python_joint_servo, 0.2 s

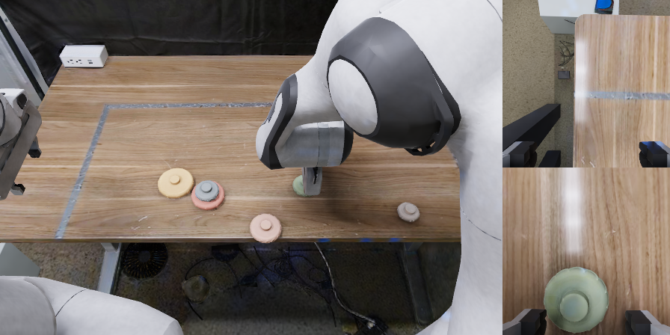R joints 45 27 -22 -138 26 160 -43, 456 -98 53, -1 -2 -100, 100 -4 -1, 58. L joints -14 -17 51 -151 20 139 -25, 342 487 224, 0 0 -100, 100 0 0, 77. Camera -98 54 781, 62 -1 -79, -2 -100 0
right.servo_j([0.785, 0.472, -0.380, -2.401, 0.462, 2.792, -0.748])
right.gripper.move(0.058)
left.servo_j([-0.247, -0.289, 0.891, -2.639, 0.341, 2.426, -0.429])
left.gripper.move(0.077)

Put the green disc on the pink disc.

right.servo_j([0.784, 0.413, -0.378, -2.454, 0.454, 2.809, -0.782])
left.gripper.move(0.078)
